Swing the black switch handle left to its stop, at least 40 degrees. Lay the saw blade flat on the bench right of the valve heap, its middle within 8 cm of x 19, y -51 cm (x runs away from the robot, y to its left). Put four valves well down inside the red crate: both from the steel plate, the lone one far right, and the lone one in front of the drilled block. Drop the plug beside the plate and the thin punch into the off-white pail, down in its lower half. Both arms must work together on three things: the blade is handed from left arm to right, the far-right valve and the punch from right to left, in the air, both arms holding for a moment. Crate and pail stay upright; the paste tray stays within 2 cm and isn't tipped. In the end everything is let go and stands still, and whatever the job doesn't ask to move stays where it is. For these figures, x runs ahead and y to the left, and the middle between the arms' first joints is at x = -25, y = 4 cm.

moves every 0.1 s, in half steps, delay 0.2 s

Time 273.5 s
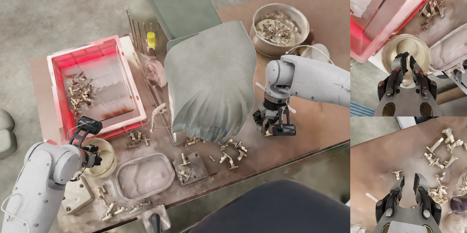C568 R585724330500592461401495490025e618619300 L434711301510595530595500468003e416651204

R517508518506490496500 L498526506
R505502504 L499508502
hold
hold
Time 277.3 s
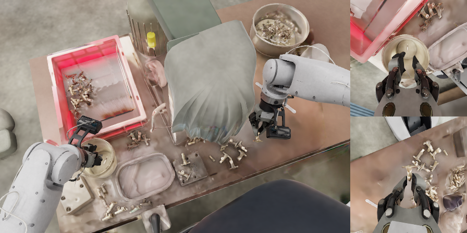C568 R569714318484585450401489513011e621617298 L437704298515594532593498464024e413645200

R423476433479536514490 L576454459526528477513
R424484429477536513490 L587472446527532475510
R427490428477534513490e523518487 L586480442529532476505
R425492427477534513490e518514489 L591492435527530475500
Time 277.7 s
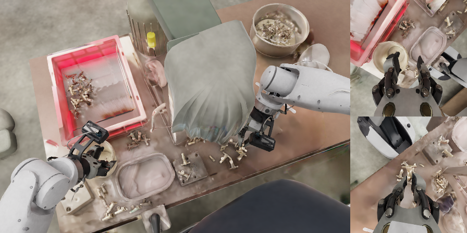C568 R552709304462574444410484541011e626620295 L452692292537582544583492444046e410643187

R424490429475534511490 L591496433527530475500
R421488432475534511490 L597500433527532475500
R420488434475534511490 L601502436527530475500
R420486436474532510490 L608508445524528476500e514536475
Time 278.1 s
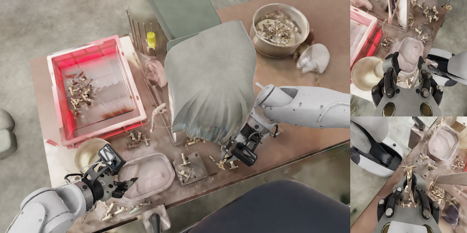C568 R535706291440560446426485565011e629624294 L472689280562561549565494425048e410644175

R421486439474530508490 L612514452522528478500e520554492
R426486442477526507490 L602510470517522480500
R431486446479524508490 L584512481511516485500
R446490457484518505490 L564512498508510490500
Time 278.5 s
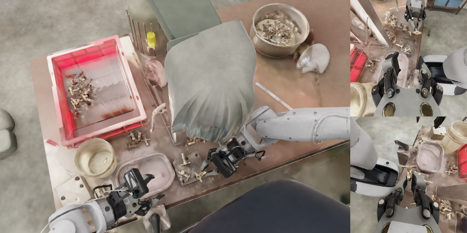C568 R518703280424546454445493583011e628627295 L494691272579543544549499413048e413651171

R461494464487512502490e489522507 L548516507501504496500
R479496481493506502490e497518501 L525510508
R495498490 L508504501
hold
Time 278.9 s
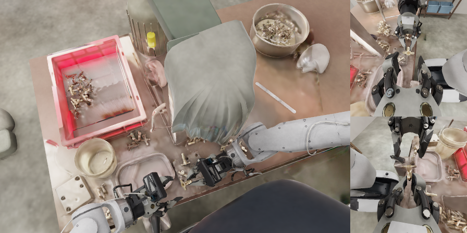C568 R509701274418539458454499589011e625630297 L504693272583538542545500411048e415657175

hold
hold
L508508507
L520512511
L522510509
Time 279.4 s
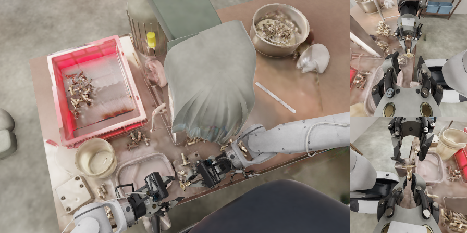C568 R509701274418539458455500589011e625631297 L504694273582538542545500411048e416659176

L518508508
L515508507
L515506507
L509504505500500500460
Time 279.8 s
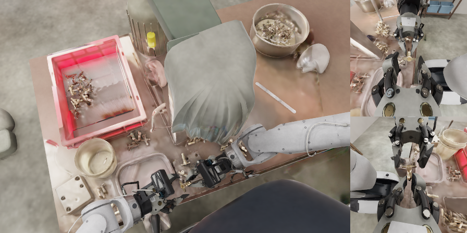C568 R509701274418539458455500589011e625631297 L508696274582538542545500411048e418661178

L503500503500500500460
L499500502500500500464
L500500500500500500465
L500500500500500500465
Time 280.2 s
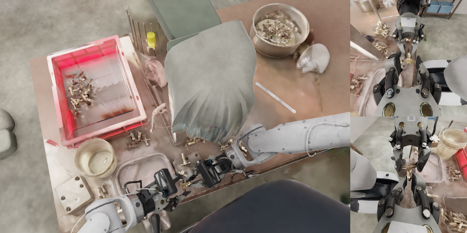C568 R509701274418539458455500589011e625631297 L509696275582538542545500411037e418663179

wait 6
R500500500500500500514
R500500500500500500512
R500500500500500500509
hold
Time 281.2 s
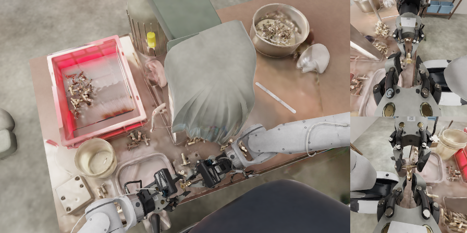C568 R509701274418539458455500589021e625631297 L509696275582538542545500411037e418663179

hold
hold
R500500500500500500507
R500500500500500500507
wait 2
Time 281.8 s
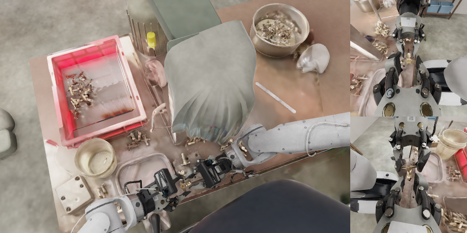C568 R509701274418539458455500589027e626631296 L509696275582538542545500411037e418662179

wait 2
R506498502 L479490493
R513496506 L457480484
R526490517501502498500 L438474497497494503490
R535486522 L433474512494488504490
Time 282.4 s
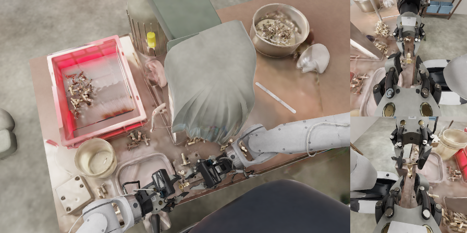C568 R510701274418539458454500589028e628630295 L505694273583538542545500411037e417660177

R545488529501510496500 L418470539492482506490
R551492531501516492500 L406468558487476506490
R560496534500524487496 L400472581486470510490
R565498538501528484500 L405476591486468510490
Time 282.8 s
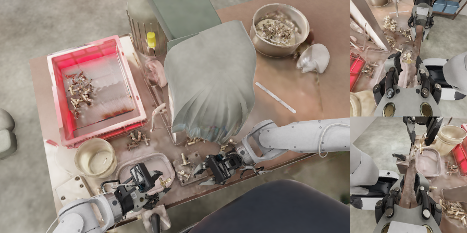C568 R519699278418542462459502591028e637630287 L489689280575544548556494418037e414654176

R569500539501534484495 L417480599487468508490e506518552
R569500539501536484500 L422484605484466510490e512524567
R568502537500536481500 L433488609485466508490
R565502538502536482500 L436490612485466508490
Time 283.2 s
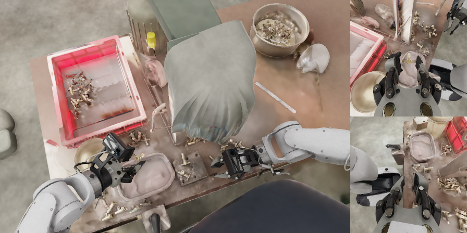C568 R533701285419555480480506598023e650634269 L470687300558557559576490435037e414653186

R564504537502538482500e528504414 L440498613482466509490
R565508534500538481500e520494426 L442502614482466509490
R570516525499534479500 L442512609484464512490e543502600
R569514527499534479500 L437522604486462512490e550500598
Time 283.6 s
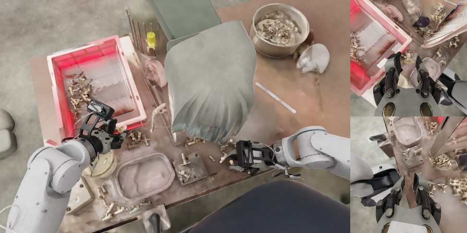C568 R547702292425566501507506600022e657638251 L455687323537568563590489459037e419655204

R565510527500534481500 L448540582489466509490
R563508527500534481500 L451554562490470511490
R558508523499530483500 L462578540492474510490
R550506520501526485500e502486475 L470588528495478509490
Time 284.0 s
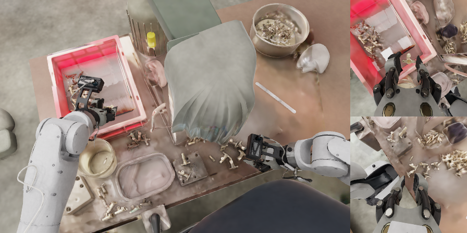C568 R560705298438577517532504595022e658637240 L442695340514576563599495484037e427655220

R539506515500520487500e501484485 L481588521496486507490
R531506508499514489500 L488578524497492503490
R517504506499508496500 L495570530497494501490
R506502502 L498568533
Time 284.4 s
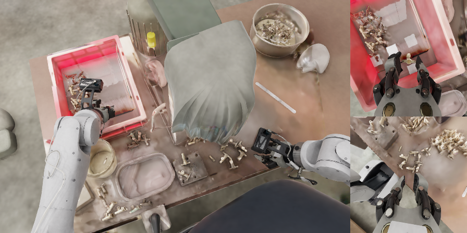C568 R568706302449582526545501589022e659635235 L437711346503577563600500496037e435657227

L502554532
L502546528
L501526515
L501508504
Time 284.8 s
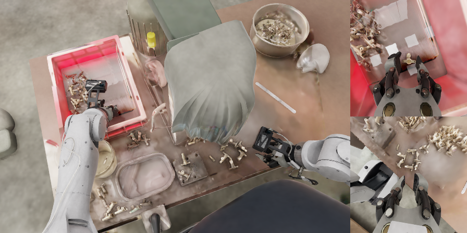C568 R569706302449582526546500589022e659635235 L437722353502578563600500497036e443656234

hold
hold
hold
hold
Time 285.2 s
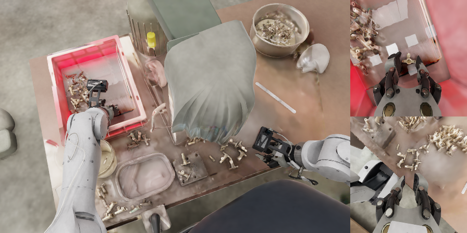C568 R569706302449582526547501588022e659635235 L437723353501578562600500498036e446655237

L503500499500500500514
L500500500500500500513
L501502498500500500511
hold
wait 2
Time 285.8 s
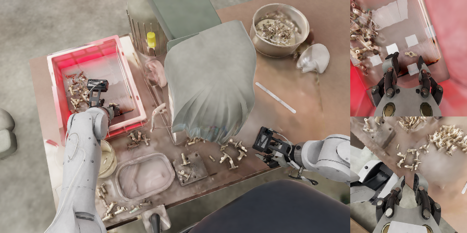C568 R569706302449582526547501588022e659635235 L437723353501578563600500498048e446656237

hold
hold
hold
L500480487
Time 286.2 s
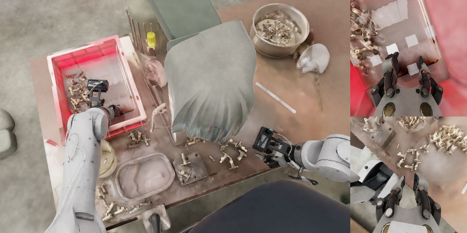C568 R569706302449582526547501588022e659635235 L437723353501578563600500498048e444656235

L498460474
L499442470500504500500
L500438468500506500500
L497428478497516501494
L493426483493524502494
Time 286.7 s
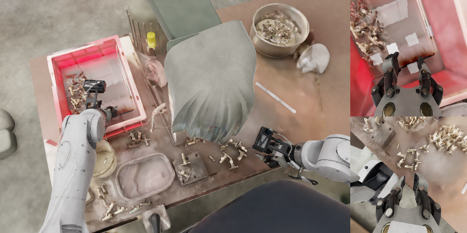C568 R569706302449582526547501588022e659635235 L437714347502579562600501496048e437655230

L485426499493528502488
L484436510492532504491
L492452498492532506490
L505460485494536506494
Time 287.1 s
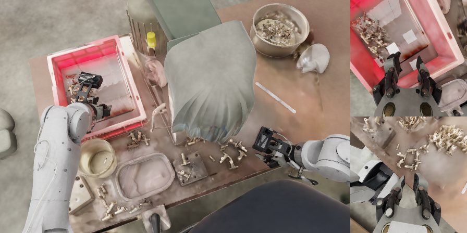C568 R569706302449582526547501588022e659635235 L435701345513583554597502474036e433649230

L518476464493542508494
L522484450492544510500
L536494434494548511500e476512471
L545498426496548511500e471518461
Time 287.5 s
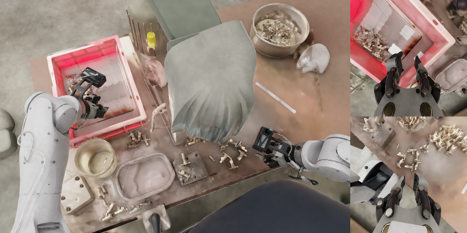C568 R569706302449582526547501588022e659635235 L439697338523587543584505446028e431645230

L552508416496548511500
L556512411496550511500
L559518408494552511500
L564522407494552513500
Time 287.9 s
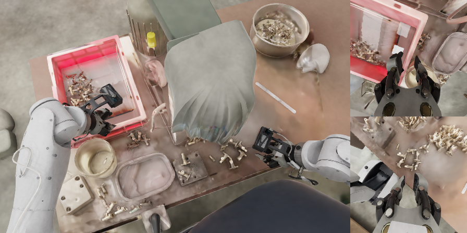C568 R569706302449582526547501588022e659635235 L450697321529591531558509419028e425646223

L569526411496550513500e475482473
L575530413496550513500e479478481
L576536420496550518500
L586540429496550518500
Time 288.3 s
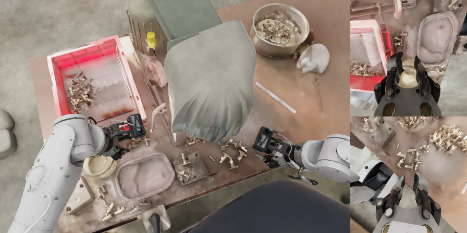C568 R569706302449582526547501588022e659635235 L464703302529594517524510403028e421646218

L599550440495546515500
L602554451494544517500
L602548464496536513500e541496555
L595540474498530512500
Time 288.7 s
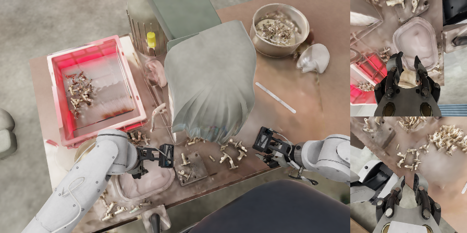C568 R569706302449582526547501588022e659635235 L483713289520598505491507401028e424646222

L584526494499520510500
L585516504499512504500
L567506513e545474548
L554502515e538464544
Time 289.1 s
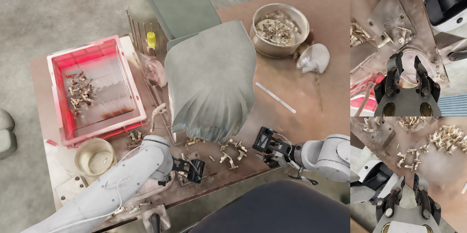C568 R569706302449582526547501588022e659635235 L501719287515599501475505403028e433646232

L521498513
L507498504
hold
hold
